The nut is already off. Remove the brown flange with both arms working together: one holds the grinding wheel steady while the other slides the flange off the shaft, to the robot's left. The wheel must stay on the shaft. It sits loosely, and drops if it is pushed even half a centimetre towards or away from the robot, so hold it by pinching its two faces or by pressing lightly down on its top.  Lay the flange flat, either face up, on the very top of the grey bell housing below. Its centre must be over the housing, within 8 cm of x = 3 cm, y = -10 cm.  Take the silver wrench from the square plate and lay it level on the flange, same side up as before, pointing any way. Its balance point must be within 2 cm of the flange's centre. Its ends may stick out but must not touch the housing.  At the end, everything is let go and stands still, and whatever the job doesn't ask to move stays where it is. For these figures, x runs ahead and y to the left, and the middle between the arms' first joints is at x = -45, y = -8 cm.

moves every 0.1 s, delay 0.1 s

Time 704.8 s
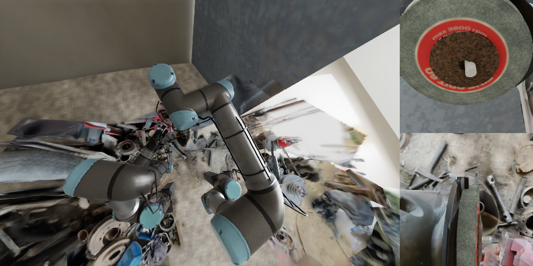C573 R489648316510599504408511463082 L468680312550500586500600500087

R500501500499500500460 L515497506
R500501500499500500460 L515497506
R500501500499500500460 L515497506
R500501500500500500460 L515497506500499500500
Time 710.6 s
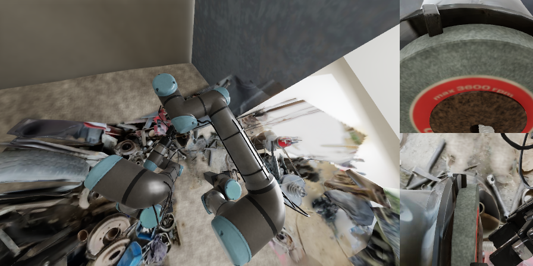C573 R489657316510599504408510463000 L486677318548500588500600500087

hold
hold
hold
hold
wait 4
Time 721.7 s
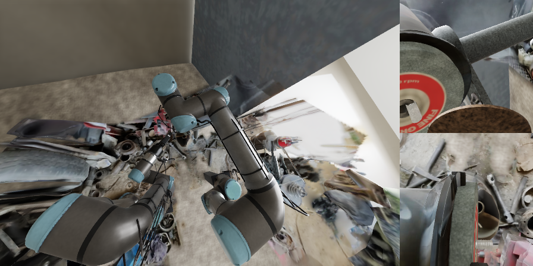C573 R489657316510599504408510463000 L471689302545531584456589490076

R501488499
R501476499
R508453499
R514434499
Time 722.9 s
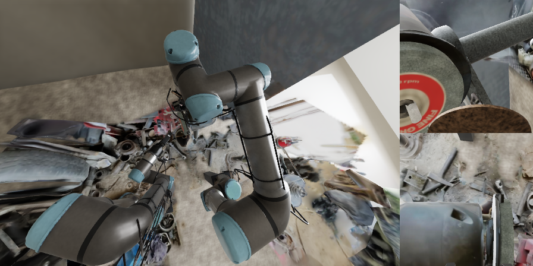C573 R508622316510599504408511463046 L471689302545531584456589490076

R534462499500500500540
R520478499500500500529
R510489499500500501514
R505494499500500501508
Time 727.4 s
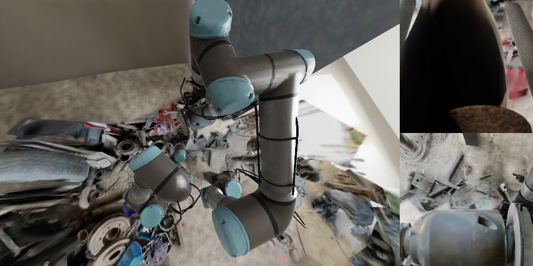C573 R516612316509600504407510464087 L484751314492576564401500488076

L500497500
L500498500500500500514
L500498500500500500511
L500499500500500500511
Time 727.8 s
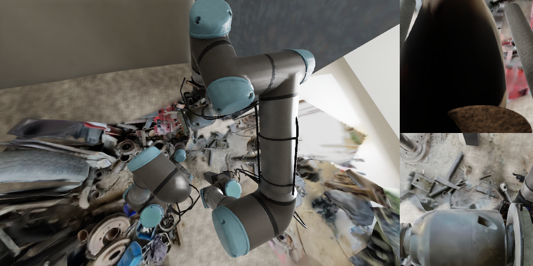C573 R516612316509600504407510464087 L484750314492576564401500488076

L500499500500500500511
L500499500500500500508
hold
hold
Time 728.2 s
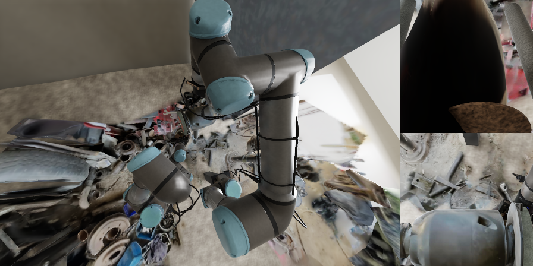C573 R516612316509600504407510464087 L484750314492576564401500488087

hold
L499489494500501500500
L499480488500502500500
L497461478500507500500
L495446471499511500500
L491437470499518501486
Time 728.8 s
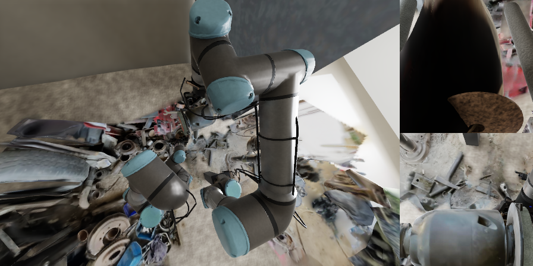C573 R516612316509600504407510464087 L484745312493576565400500490087

L487433471498524501486
L483435477498528501477
L479437483498531501477
L478440490498532501482
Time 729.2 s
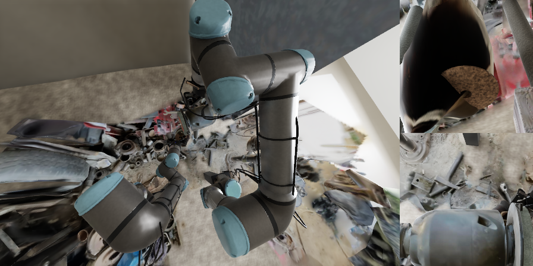C573 R516612316509600504407510464087 L481727305506577563401499511073

L478442495498533502486
L480443502499533502492
L481444507499533501495
L483445514499533501500
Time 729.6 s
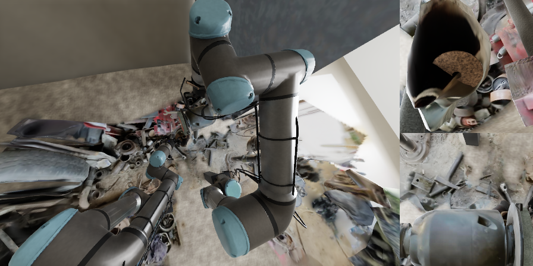C573 R516612316509600504407510464087 L476714304522579557408498538059

L485446519499533501500
L487446526499533501500
L488445531499533501500
L489445539498533501500
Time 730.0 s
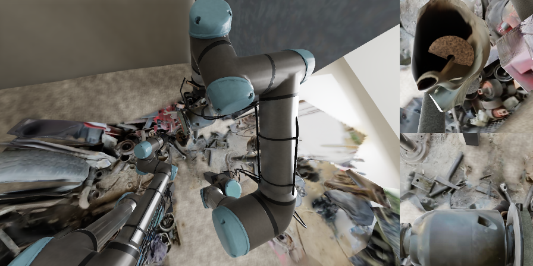C573 R516612316509600504407510464087 L473703308534580550420498559059

L490444544498533501500
L491444552498533501500
L492443557498533501500
L492443563498533501500
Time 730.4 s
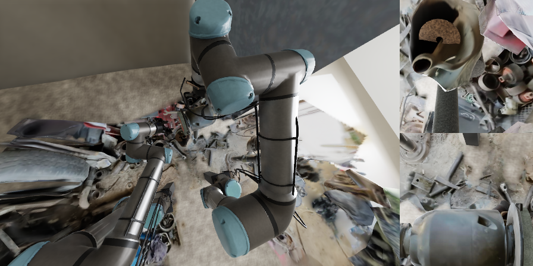C573 R516612316509600504407510464087 L471688321546581535442498581059

L493442567498532501500
L493442570498532501500
L495457554498524500500
L495457555498524500500
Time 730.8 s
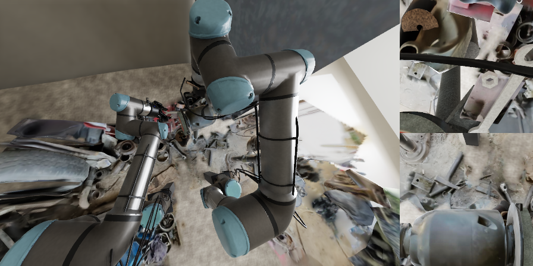C573 R516612316509600504407510464087 L469675335552582522463498593059

L496471539499517500500
L497480527499512500500
L498490516499507500500
L499496508500503500500
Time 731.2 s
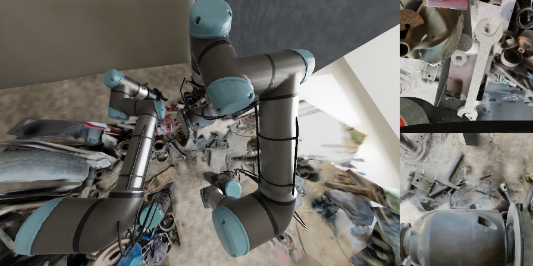C573 R516612316509600504407510464087 L469667345555583512479499598059

L499499504
L499501503
L499501502
L500501502
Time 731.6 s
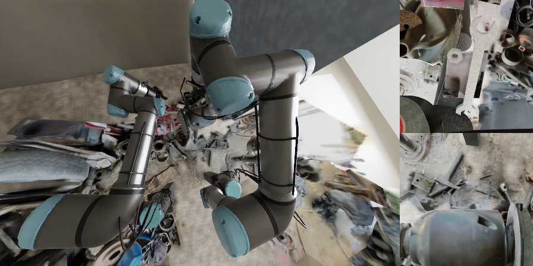C573 R516612316509600504407510464087 L468666346555583512480499598059

L500501502
L500502502
L500502501
L500502501
L500502501
L500502501
L500502501
L500502501
L500502501
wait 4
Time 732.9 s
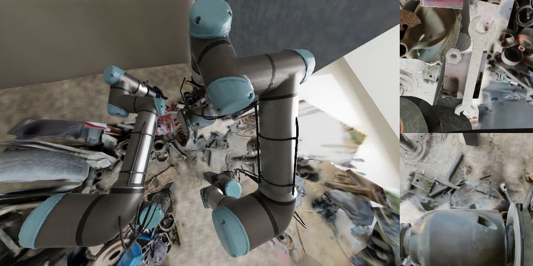C573 R516612316509600504407510464087 L469667347555583512480499598059

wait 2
L508522504500503500500
L527572511499508500500
L545621512499514500500
L543611509499513500500
L541608504499513500500
L528574500500509500500
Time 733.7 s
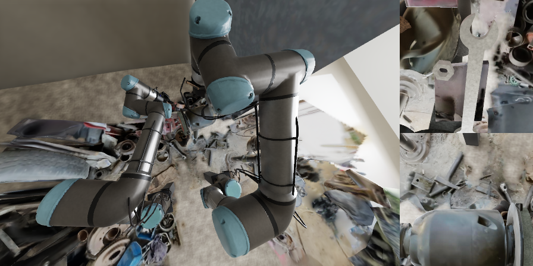C573 R516612316509600504407510464087 L477691350556583506489500599059

L518547498500506500500
L511526498500503500500
L506513499
L503507499
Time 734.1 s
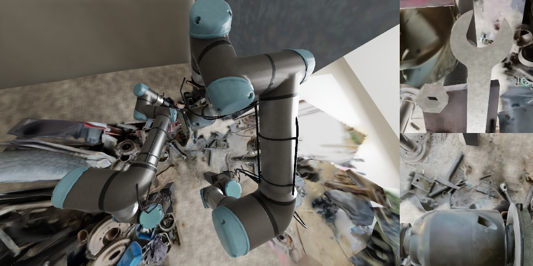C573 R516612316509600504407510464087 L481701349556583504494500600059

L502504499
L502502499
L502502499
L501501499
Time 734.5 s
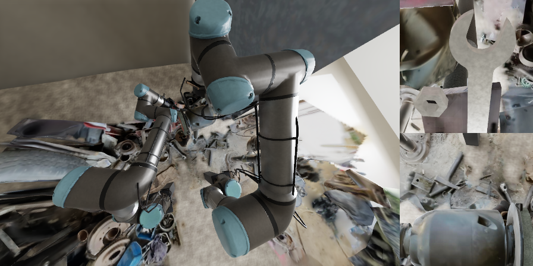C573 R516612316509600504407510464087 L482703349556583503494500600059

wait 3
L501501500
L501502500
L501503501
L501503501
L501504501
L501504501
L501504501
L500504500
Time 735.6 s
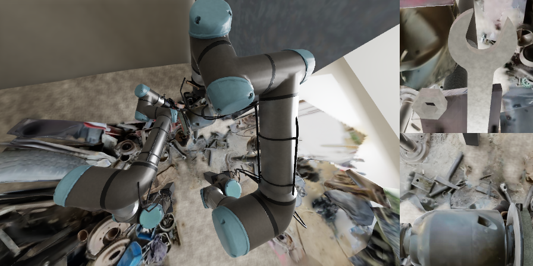C573 R516612316509600504407510464087 L482703349556583503494500600059

L500504500
L500504500
L500504500
L500504500
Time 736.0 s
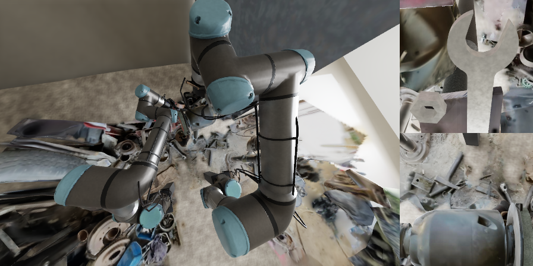C573 R516612316509600504407510464087 L482704349556583503494500600059

L500504500
L500500500
hold
L500499500
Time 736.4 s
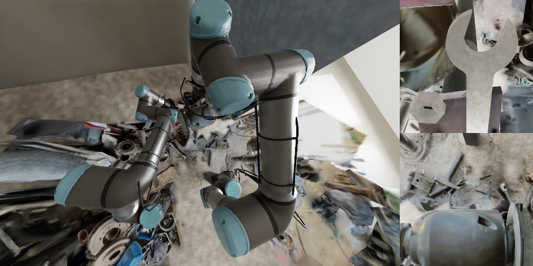C573 R516612316509600504407510464087 L482704350556583504494500600059

L499498500
L499497500
L500497500
L500497501501500500460
L500496501501500500460
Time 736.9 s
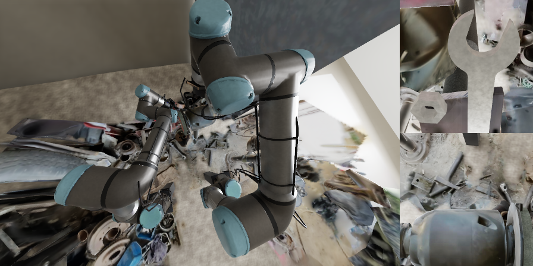C573 R516612316509600504407510464087 L482704349556583503494500600059

L500496501501500500460
L500495501
L499496500500500500460
L499498500500500500461
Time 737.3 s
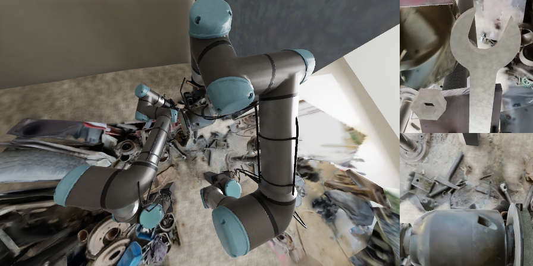C573 R516612316509600504407510464087 L482704349556583503494500600038

L499498500500500500461
L499498500500500500461
L500498501
L500498501
L500498501
L500498501
L499498501
L499498501
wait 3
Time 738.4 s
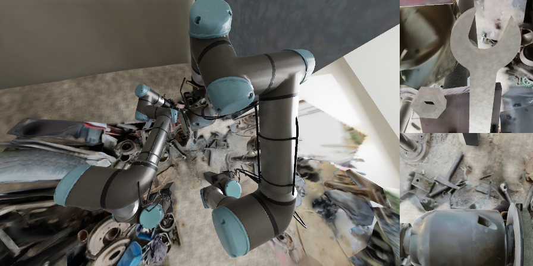C573 R516612316509600504407510464087 L482703350556583503494500600038

hold
L495485500500498500490
L491472500500497500490
L485465500500489500490
L480463501500481500490
L476465501500475500490
L473467500500470500490
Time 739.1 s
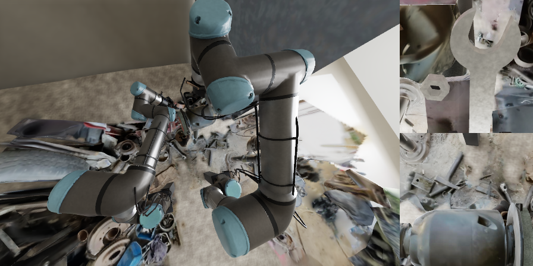C573 R516612316509600504407510464087 L478695350556583509484500599038

L472469500500468500490
L471469500500467500490
L471470500500467500490
L471470500500467500490
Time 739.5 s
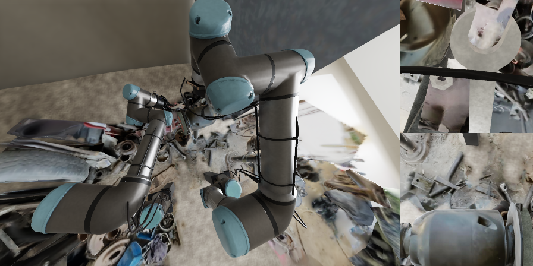C573 R516612316509600504407510464087 L472688350552583521461500592038

L471470500500466500490
L471470500501466500490
L471470500501466500490
L471470500501466500490
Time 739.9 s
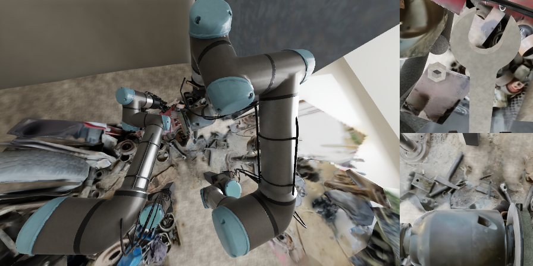C573 R516612316509600504407510464087 L465681351544583535437500578038

L478477499500475500490
L485485499500483500490
L492491499500490500490
L497496499500495500490
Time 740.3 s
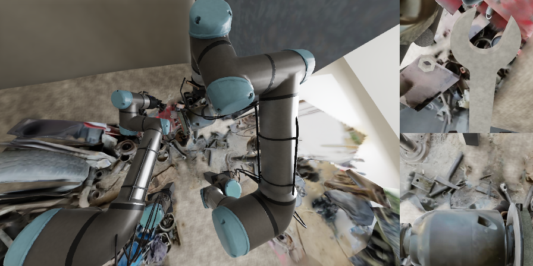C573 R516612316509600504407510464087 L459675351534583544421500561038

hold
hold
hold
hold
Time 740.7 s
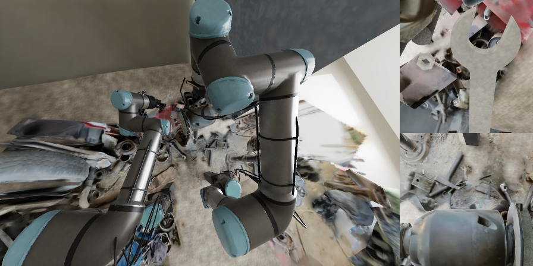C573 R516612316509600504407510464087 L459674351533583545419500559038

L502502496
L504507484500499500490
L507514467500498501490
L510523446500496501490
L512533426499495501490
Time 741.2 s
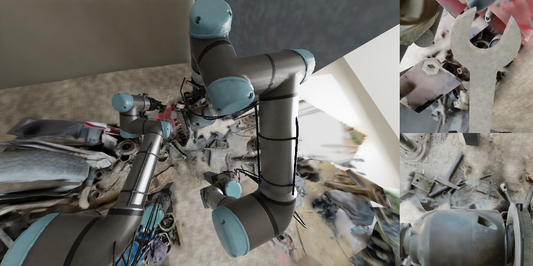C573 R516612316509600504407510464087 L460676346532583546419500558038

L512542408499494500490
L509550396500493500490
L505555389500492500490
L500557390500492500490
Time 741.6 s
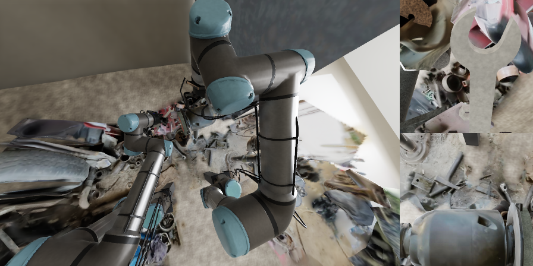C573 R516612316509600504407510464087 L462685327530583547416500554038

L497555397500493500490
L494549411500494499490
L494538433500496499490
L495525456500497499490
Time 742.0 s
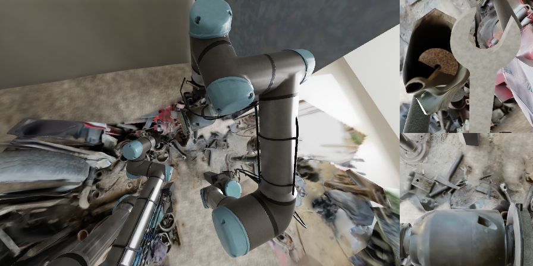C573 R516612316509600504407510464087 L462698302527583548413500549038

L497515474
L498508487
L499504494
L500502497
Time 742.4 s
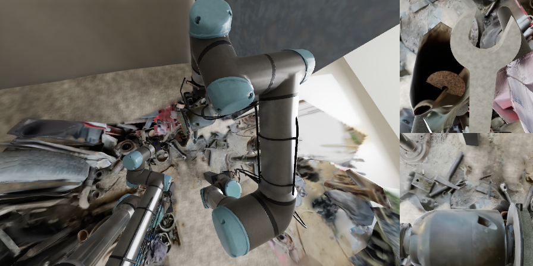C573 R516612316509600504407510464087 L461702293527583549412500547038

hold
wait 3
L502503503
L506511511500498501490
L514523522499496501490
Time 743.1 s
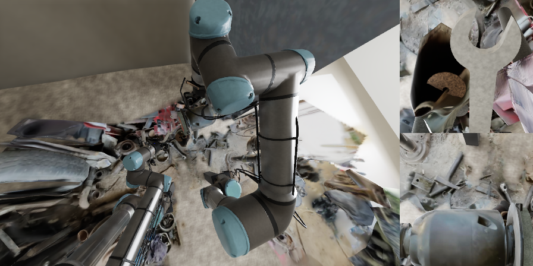C573 R516612316509600504407510464087 L461703293527583549412500547038

L523538533499494501490
L533553542499492501490
L541566546499490500490
L546577545500489500490
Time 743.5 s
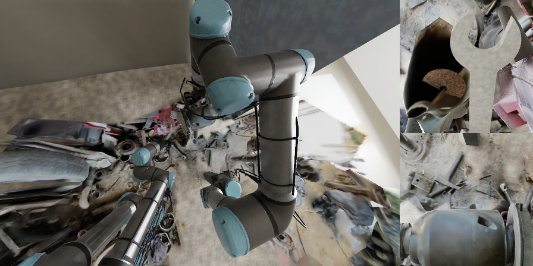C573 R516612316509600504407510464087 L467713301523584550409500542038

L549584540500489500490
L548586533501489500490
L543582524501490500490
L536571516501491500490
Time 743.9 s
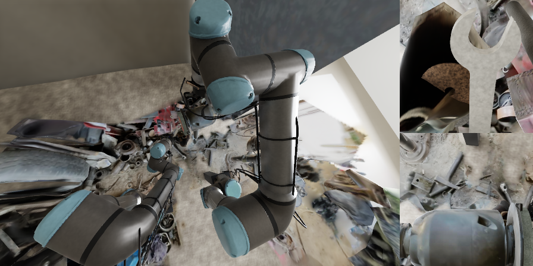C573 R516612316509600504407510464087 L477730310519584551406500535038

L527554510501493500490
L517536505501495500490
L510521503
L505511502
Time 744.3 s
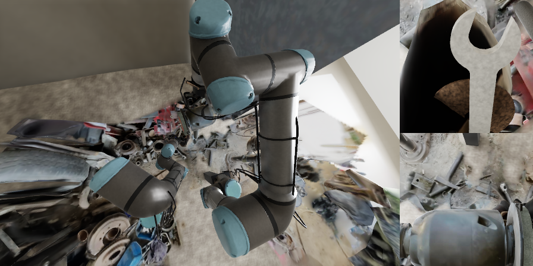C573 R516612316509600504407510464087 L484744313516583553404500529038

L503506501
L501503501
L501502501
hold
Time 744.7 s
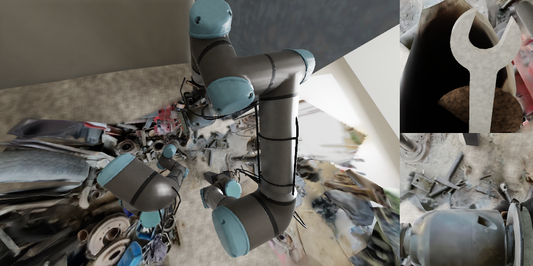C573 R516612316509600504407510464087 L485746313515583554404500528038

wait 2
L500502501
L501502501
L501502501
L501502501
L501503501
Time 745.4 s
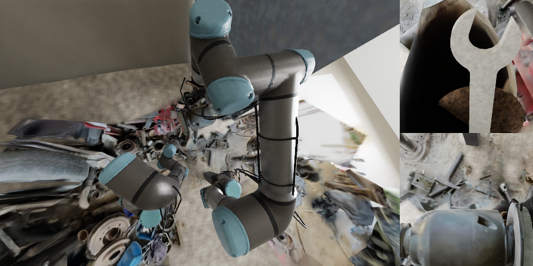C573 R516612316509600504407510464087 L486746313515583554404500528038

L501503501
L500503500
L500503500
L500503500
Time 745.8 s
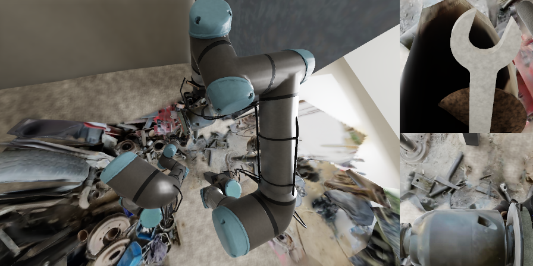C573 R516612316509600504407510464087 L486747313515583554404500528038

L500504500
L500504500
L500504500
L500500500
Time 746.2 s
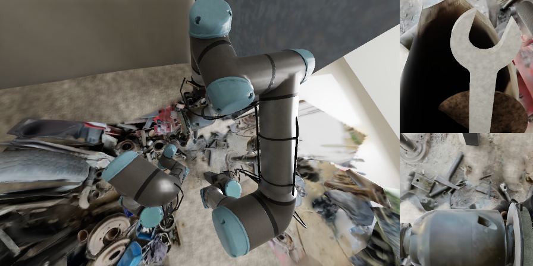C573 R516612316509600504407510464087 L486748313515583554404500528038

hold
L500499499
L499498499
L499497499
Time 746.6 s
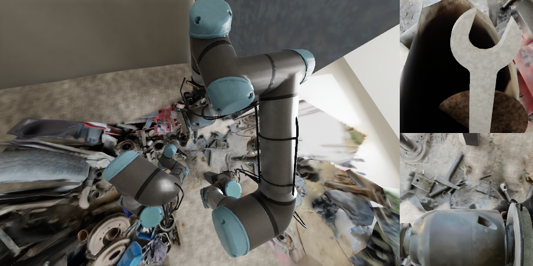C573 R516612316509600504407510464087 L486748314515583554404500528038

L499497499
L500497499500500500521
L500498499500500500521
L499499499500500500521
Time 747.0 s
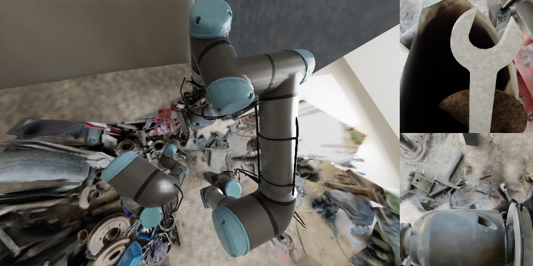C573 R516612316509600504407510464087 L486747314515583554404500528038

L499499499500500500521
L499499499500500500520
L499499499500500500506
L498490495
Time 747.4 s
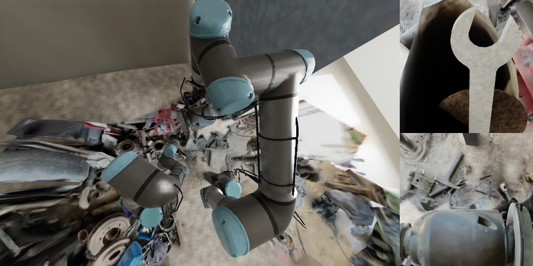C573 R516612316509600504407510464087 L486747313515583554404500528059

L497481491
L495464482500500500528
L493450475500500500528
L491437469500500500528
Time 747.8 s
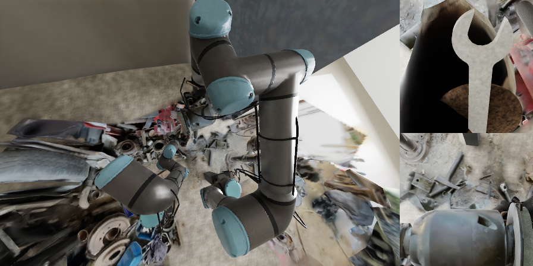C573 R516612316509600504407510464087 L485742311515583554404500528059

L490428465500500500528
L491443471500500500517
L493460479
L496478487
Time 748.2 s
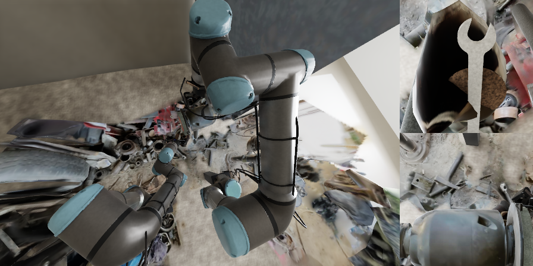C573 R516612316509600504407510464087 L483728305515583554404500528087

L498490493
L499496496
L499499498
hold
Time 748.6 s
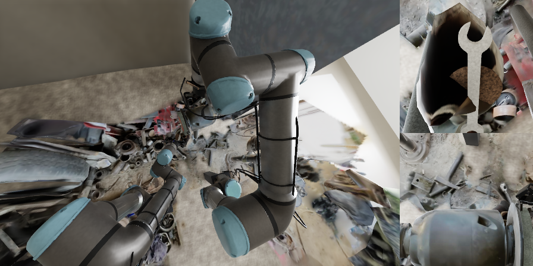C573 R516612316509600504407510464087 L483724302515583554404500528087

hold
hold
hold
hold
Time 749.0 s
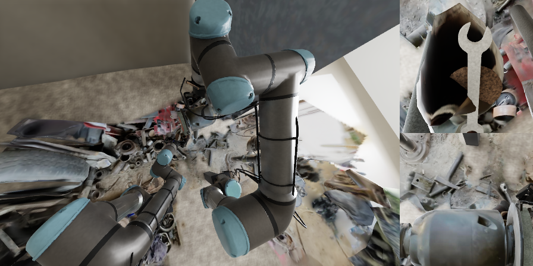C573 R516612316509600504407510464087 L483724302515583554404500528087

hold
hold
hold
hold
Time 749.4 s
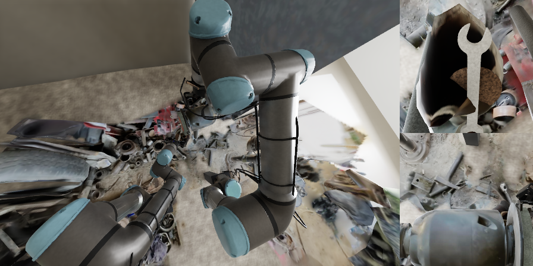C573 R516612316509600504407510464087 L483724302515583554404500528087

hold
hold
hold
hold
